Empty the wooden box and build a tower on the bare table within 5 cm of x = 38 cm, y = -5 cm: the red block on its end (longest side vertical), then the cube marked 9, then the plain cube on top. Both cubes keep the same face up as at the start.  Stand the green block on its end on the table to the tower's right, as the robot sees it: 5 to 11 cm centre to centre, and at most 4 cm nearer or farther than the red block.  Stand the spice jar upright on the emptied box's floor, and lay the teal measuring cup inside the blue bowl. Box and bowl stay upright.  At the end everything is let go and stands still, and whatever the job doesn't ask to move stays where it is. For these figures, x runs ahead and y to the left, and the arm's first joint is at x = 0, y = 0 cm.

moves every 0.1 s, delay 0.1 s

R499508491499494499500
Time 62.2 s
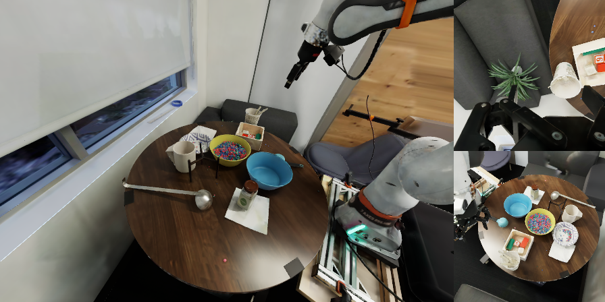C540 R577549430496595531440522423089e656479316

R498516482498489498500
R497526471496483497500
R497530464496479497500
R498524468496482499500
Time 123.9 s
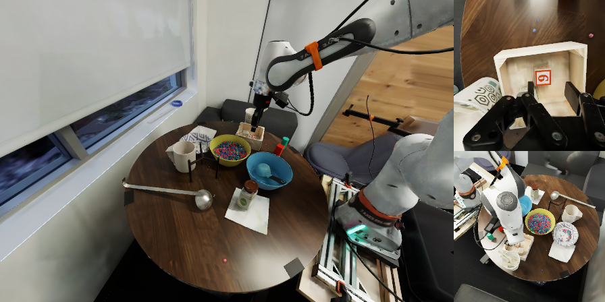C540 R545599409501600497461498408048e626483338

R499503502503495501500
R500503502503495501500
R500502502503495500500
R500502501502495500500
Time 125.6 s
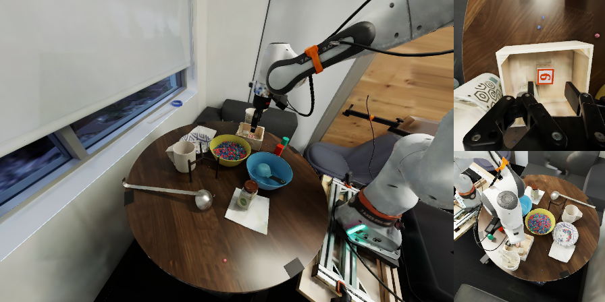C540 R544600410500600500465500406048e626483338

hold
R500501499500499500500
R500502499500497500500
R500509500
R499515500
R498521501
R497525502
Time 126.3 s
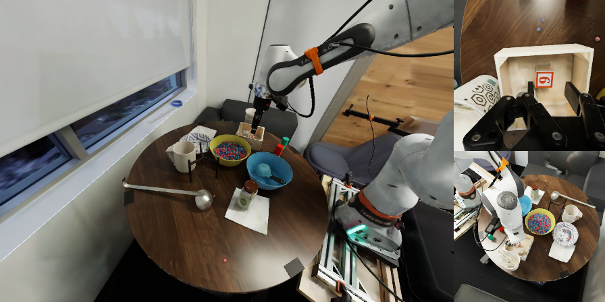C540 R545602409500600500467500406048e626483339

R496528503
R495530504
R494529504
R494528504
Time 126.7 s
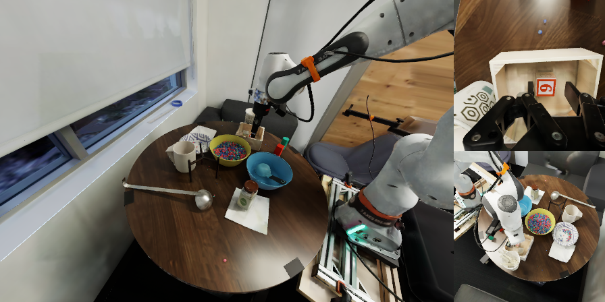C540 R546608409501600501467501405048e624483339

R493521503
R493514503
R493509503
R493506502
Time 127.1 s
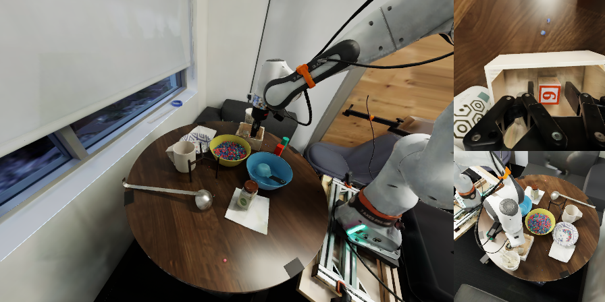C540 R546612409501600501468502405048e622485341

R493506502
R493506502
R493506502498500501460
R494505502498500500460
R495502502499500500460
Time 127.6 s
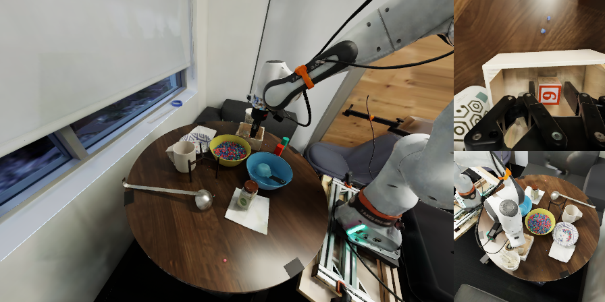C540 R546614409500600501468501405041e621485341

R496500502500500500465
R498500501500500500470
R500500500499500500470
R502500500499500500470
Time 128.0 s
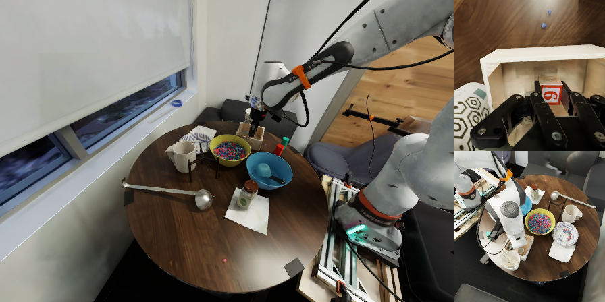C540 R544614410500600500468500405030e620486342

R502500500
R502500500
R502500499
R502500499
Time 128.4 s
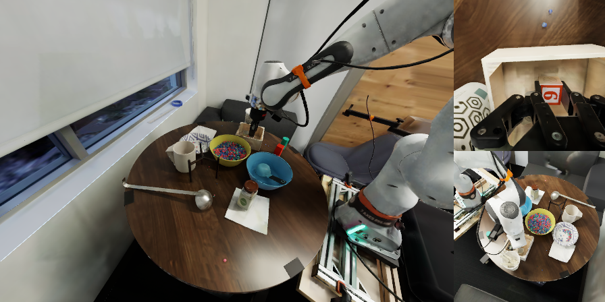C540 R544614410500600500468500405030e620485342

R504487497
R505475496
R505455496
R505438496
R512428491501505500490
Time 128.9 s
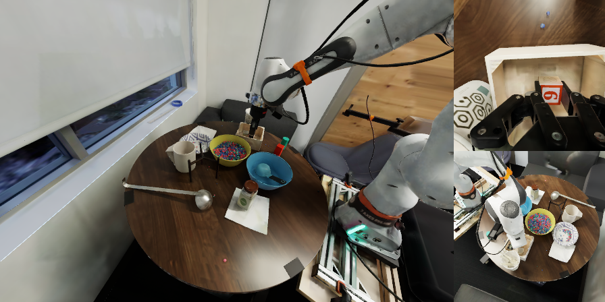C540 R544609410500600499468499405030e622485341

R520426487502510500490
R532443479503515499490
R541460473503518499490
R545476470503519498490
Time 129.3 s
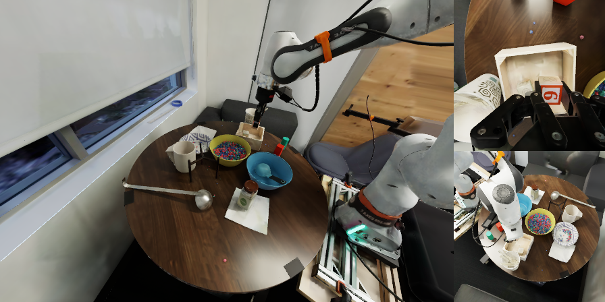C540 R547589406499600498458497409030e633481334

R549489466503518498490
R550495465503517498490
R552497464503516499490
R541497472503512499490
